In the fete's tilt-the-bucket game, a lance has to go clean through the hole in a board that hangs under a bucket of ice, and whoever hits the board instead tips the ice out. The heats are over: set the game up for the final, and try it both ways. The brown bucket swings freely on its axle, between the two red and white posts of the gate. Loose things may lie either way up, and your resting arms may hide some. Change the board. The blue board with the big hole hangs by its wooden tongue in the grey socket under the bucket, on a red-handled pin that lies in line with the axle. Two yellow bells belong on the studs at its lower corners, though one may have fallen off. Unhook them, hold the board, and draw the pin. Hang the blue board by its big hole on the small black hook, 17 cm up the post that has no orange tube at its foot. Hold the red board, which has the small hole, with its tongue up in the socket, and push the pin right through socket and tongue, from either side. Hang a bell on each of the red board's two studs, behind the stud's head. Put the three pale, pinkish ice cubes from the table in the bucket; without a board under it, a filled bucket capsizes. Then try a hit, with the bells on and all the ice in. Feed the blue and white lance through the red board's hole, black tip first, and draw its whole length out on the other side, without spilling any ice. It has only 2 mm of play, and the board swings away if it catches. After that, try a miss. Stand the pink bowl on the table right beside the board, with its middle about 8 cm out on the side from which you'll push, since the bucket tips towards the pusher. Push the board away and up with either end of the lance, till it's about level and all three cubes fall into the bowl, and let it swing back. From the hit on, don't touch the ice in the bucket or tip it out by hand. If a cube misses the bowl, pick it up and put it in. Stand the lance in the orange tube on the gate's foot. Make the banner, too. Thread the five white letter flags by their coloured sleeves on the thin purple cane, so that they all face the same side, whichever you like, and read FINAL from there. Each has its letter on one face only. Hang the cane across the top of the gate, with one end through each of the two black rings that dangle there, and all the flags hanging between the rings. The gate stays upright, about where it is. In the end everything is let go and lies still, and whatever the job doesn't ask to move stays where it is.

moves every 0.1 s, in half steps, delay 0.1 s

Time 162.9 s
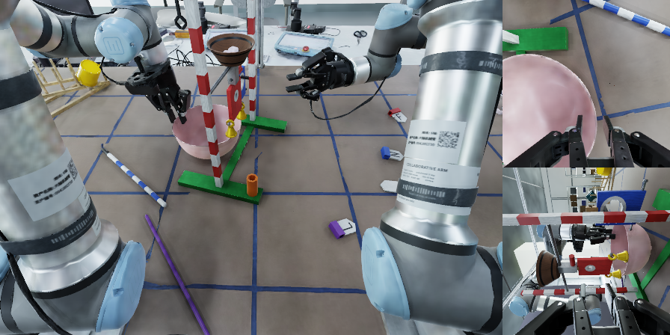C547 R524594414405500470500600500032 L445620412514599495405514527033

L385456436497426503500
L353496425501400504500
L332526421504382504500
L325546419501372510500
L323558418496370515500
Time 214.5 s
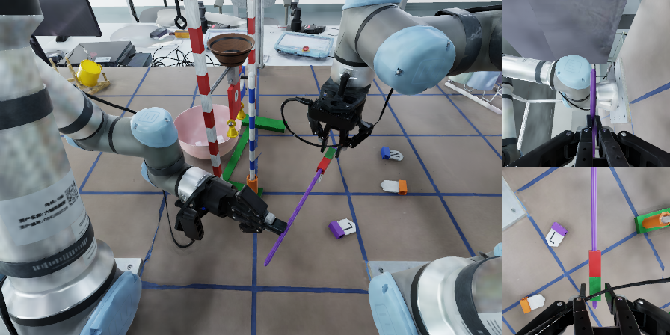C547 R545608363500600500415500552032 L515611314586500449500600500007

R552450536504500499500
R592470564504498496500
R624490585504496496500
R644522600501486496500
R654550607499478499500
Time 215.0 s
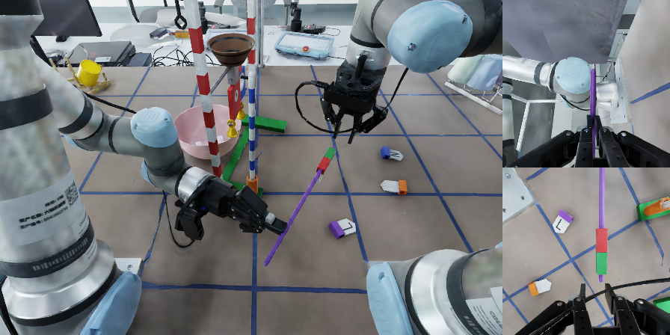C547 R557603371502600502414500551032 L515611314586500449500600500007

R659570610499466504500
R664582609500458508500
R664586600501456516500
R664586592504458521500
R647580575505464523500
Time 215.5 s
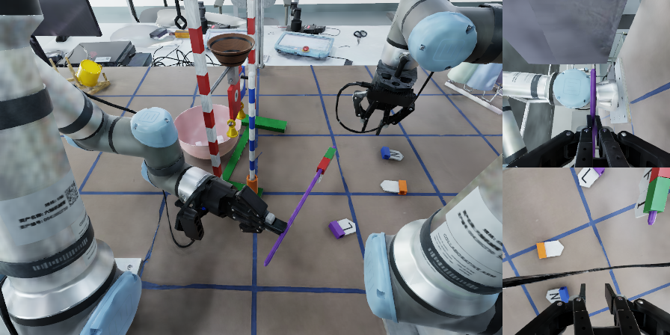C547 R581614388497600501406497534032 L515611314586500449500600500007

R631576560505470523500
R603562543504478518500
R579550530503484514500
R551534518503490509500
R531520509501494504500
